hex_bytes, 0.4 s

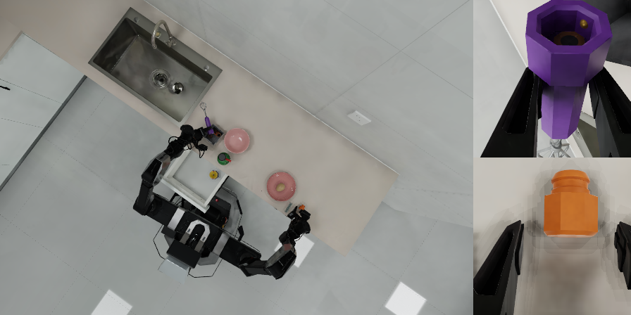R 373 1460 -221, 43 72 55, 79 -1 -61, 49. L -158 1395 255, 69 54 48, -58 81 -8, 25. Camera 1478, 0 100 6, 100 0 0

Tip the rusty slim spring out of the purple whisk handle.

8086CA59E7E58758199E58168148006D86CE9C2FFF
